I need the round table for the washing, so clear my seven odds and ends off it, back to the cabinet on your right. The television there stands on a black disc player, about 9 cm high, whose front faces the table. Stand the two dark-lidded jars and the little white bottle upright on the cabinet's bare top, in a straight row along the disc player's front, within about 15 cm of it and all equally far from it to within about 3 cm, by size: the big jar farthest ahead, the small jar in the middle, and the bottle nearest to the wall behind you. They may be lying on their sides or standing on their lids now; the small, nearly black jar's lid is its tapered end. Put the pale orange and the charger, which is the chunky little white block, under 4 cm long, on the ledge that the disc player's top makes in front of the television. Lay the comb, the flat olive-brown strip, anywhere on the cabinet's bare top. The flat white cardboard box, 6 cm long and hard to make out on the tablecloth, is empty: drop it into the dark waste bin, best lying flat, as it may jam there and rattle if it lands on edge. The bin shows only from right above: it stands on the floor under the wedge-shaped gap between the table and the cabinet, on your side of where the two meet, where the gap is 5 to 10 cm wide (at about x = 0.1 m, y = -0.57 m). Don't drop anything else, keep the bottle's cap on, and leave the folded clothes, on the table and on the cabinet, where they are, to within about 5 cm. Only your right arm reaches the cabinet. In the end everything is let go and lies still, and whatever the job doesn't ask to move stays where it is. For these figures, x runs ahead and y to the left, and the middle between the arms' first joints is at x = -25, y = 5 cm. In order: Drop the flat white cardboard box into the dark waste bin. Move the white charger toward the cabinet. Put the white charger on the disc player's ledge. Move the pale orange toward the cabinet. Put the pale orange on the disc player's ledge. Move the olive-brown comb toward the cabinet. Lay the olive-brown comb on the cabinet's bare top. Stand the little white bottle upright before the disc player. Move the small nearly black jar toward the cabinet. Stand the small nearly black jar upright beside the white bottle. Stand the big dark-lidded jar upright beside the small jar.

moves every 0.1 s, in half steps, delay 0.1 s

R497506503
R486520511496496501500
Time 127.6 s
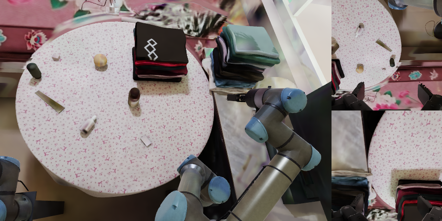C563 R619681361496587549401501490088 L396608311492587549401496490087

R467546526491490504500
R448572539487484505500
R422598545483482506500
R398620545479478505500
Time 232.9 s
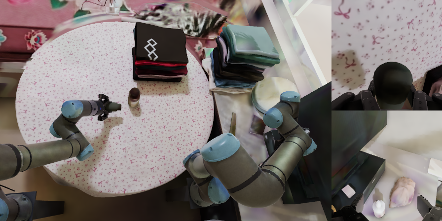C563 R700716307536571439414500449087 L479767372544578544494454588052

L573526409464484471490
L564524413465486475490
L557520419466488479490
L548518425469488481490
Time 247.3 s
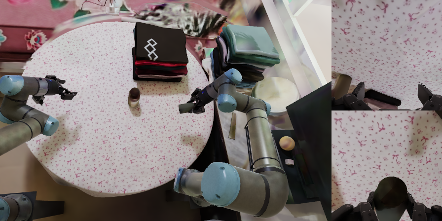C563 R588740370469595491503492400053 L427745386544576548427499569087

R785588490488540439490
R785574464487542437490
R781558438484542440490
R765542413482544441490
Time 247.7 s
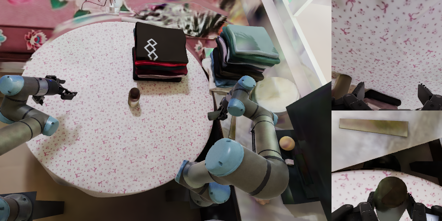C563 R639755367504599488475489404053 L427745386544576548427499569087

R746530393481544445490
R719516376479544445490
R693504368478540452490
R664494367477538456490
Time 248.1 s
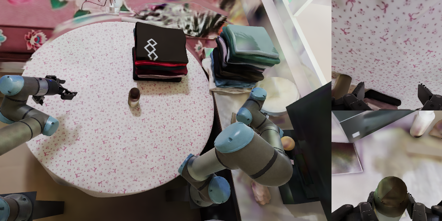C563 R682759348532590471446492416053 L427745386544576548427499569087

R632488372481534461490
R604484385482530467490
R576484402485524473490
R552486426487518480490
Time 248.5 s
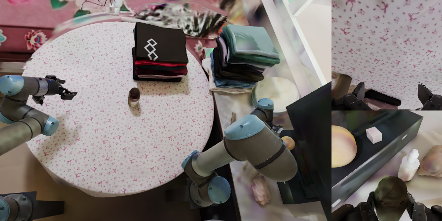C563 R706757326544576453429498430053 L427745386544576548427499569087

R530492454493512487490
R514498480497506495490
R503502493
hold
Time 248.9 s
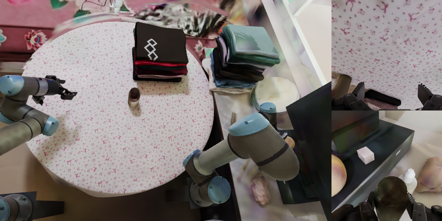C563 R711755318547571447424500435053 L427745386544576548427499569087

hold
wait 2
R500510500
R500520500499500502490
R500528500
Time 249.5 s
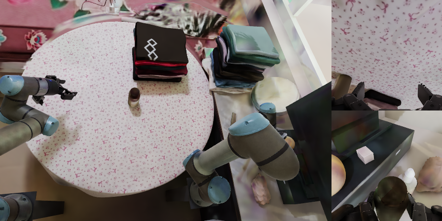C563 R711756318546571446424500435053 L427745386544576548427499569087

R500528500
R500528500
R498528500
R498528500
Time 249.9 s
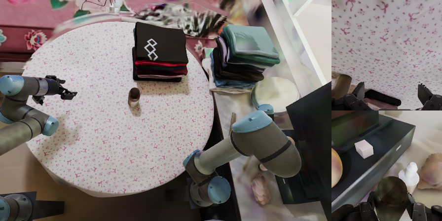C563 R711761318546571446424499435053 L427745386544576548427499569087

R498528500
R498526500
R498522500
R500516502
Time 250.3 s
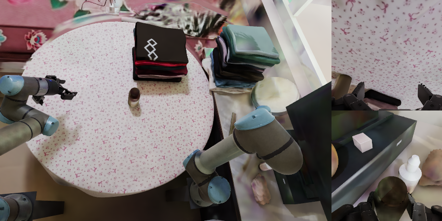C563 R711765318546571446424499435053 L427745386544576548427499569087

R500512502
R500508500500500500525
R498506500500500500525
R498504500500500500525
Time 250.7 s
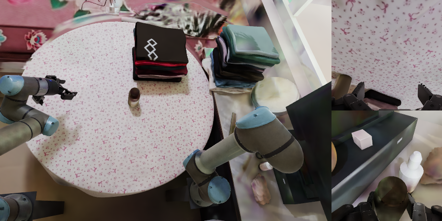C563 R711767318546571446424499435055 L427745386544576548427499569087

R498502500500498500521
R500476500500498500508
R500450500
R500416502
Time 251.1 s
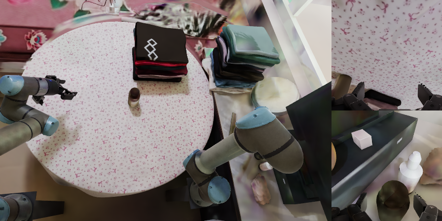C563 R711765318546571446425499434078 L427745386544576548427499569087

R501402504
R488404509502500500510
R476416512502500500510
R478454511502500500510
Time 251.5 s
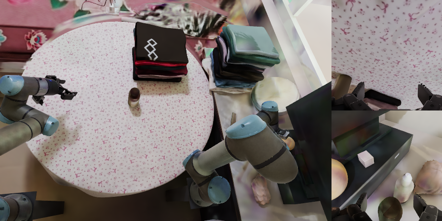C563 R710750318546571446425499434082 L427745386544576548427499569087

R491480506
hold
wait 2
R496500511
R491502539506498499500
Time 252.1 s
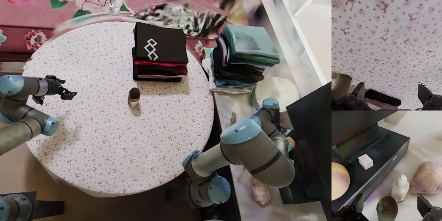C563 R708745320546571447425500434087 L427745386544576548427499569087

R476506580514496499500
R457510623522494499500
R433512662529492499500
R403514691533492500500
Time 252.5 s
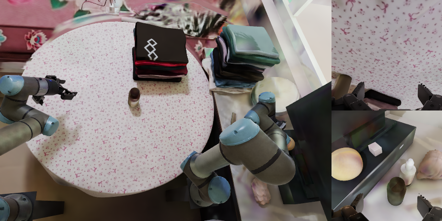C563 R704746331548574453426505433087 L427745386544576548427499569087

R367514712538492503500
R326514722541492509500
R286514723540492513500
R350510640525496511500
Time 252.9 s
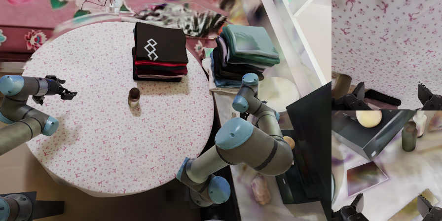C563 R677749373547585476429521432087 L427745386544576548427499569087

R323508630524498513500
R277508627525498519500
R297506616523496517500
R283506590517498519500
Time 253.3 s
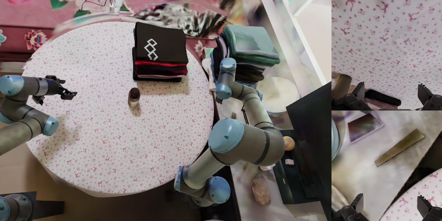C563 R641751399539592492429525435087 L427745386544576548427499569087

R244504575516500523500
R267502565513500520500
R266502535509500522500
R242500514507500523500
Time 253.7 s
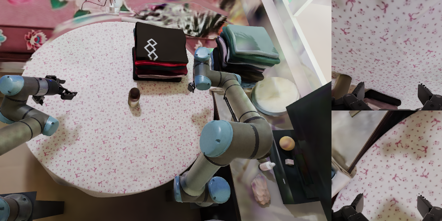C563 R601751411528596501426522437087 L427745386544576548427499569087

R266500510507500521500
R281500486503500520500
R274498465499502521500
R295498468500500516500
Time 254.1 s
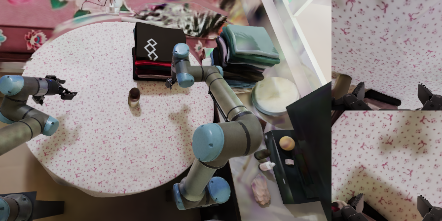C563 R560751411515599504423514437087 L427745386544576548427499569087

R323498455497502515500
R333496447495500514500
R294494427494500518500
R352496438495500512500
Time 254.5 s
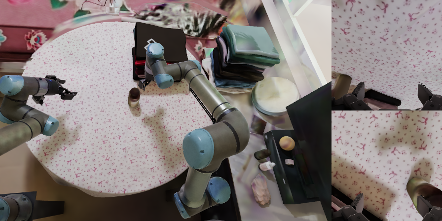C563 R524750403504600502422505437087 L427745386544576548427499569087

R410498458497502507500
R460500481
R490500494
hold
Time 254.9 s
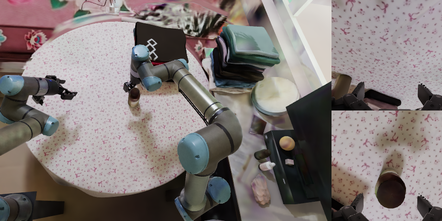C563 R508750396500600500422500438087 L427745386544576548427499569087

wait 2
R498510500
R498520499
R498528499
R499530496
R500530498
